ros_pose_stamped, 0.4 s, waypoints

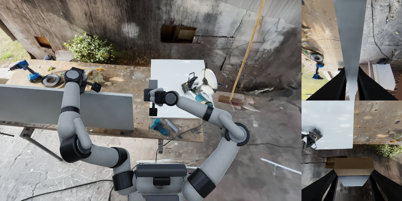R 437 18 395, 65 1 -76, 2 100 4, 52. L 428 425 436, 3 35 -94, -100 8 -1, 17. Camera -127 38 1149, 57 -1 -82, -2 -100 0
right_pose: {position: {x: 0.4370, y: 0.0185, z: 0.3948}, orientation: {x: 0.017, y: 0.938, z: 0.014, w: 0.346}}
right_gripper: {position: 0.0515}
left_pose: {position: {x: 0.4276, y: 0.4250, z: 0.4358}, orientation: {x: -0.668, y: 0.722, z: 0.119, w: 0.134}}
left_gripper: {position: 0.0167}

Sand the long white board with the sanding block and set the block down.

right_pose: {position: {x: 0.4684, y: 0.0208, z: 0.3486}, orientation: {x: 0.005, y: 0.946, z: 0.012, w: 0.325}}
right_gripper: {position: 0.0135}
left_pose: {position: {x: 0.4277, y: 0.4250, z: 0.4358}, orientation: {x: -0.668, y: 0.723, z: 0.119, w: 0.134}}
left_gripper: {position: 0.0000}
